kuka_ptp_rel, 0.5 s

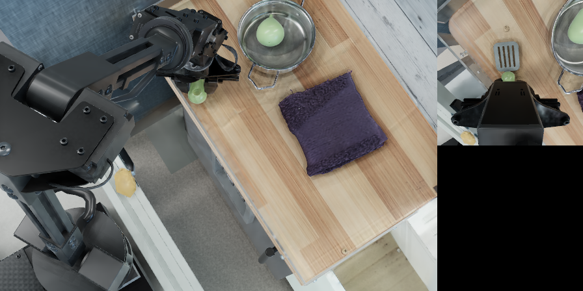R joints 30 8 42 0 39 -27, 212 123 28, 0 -1 -100, 83 -56 0, 21. Camera 98 -118 770, 12 21 -97, 86 -51 0

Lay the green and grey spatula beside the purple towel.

PTP_REL {A1 -0.06, A2 -4.54, A3 -1.05, A4 -0.17, A5 5.75, A6 0.06}
GRIP(0.0)
